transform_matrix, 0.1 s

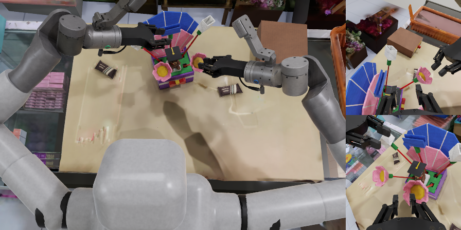R 404 -121 275, 39 77 -50, 72 -59 -36, 21. L 462 -6 320, 31 -82 -48, -87 -45 20, 35. Camera 2 -45 1040, 31 1 -95, 2 -100 -1
right matrix: 0.574 0.721 0.388 0.404 0.223 -0.593 0.773 -0.121 0.788 -0.357 -0.501 0.275; gripper: 0.021
left matrix: 0.374 -0.872 0.315 0.462 -0.355 -0.448 -0.820 -0.006 0.857 0.195 -0.477 0.320; gripper: 0.035

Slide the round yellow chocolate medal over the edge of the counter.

right matrix: 0.575 0.720 0.388 0.404 0.222 -0.594 0.773 -0.121 0.787 -0.359 -0.501 0.275
left matrix: 0.379 -0.847 0.373 0.486 -0.255 -0.483 -0.838 0.025 0.890 0.222 -0.399 0.322
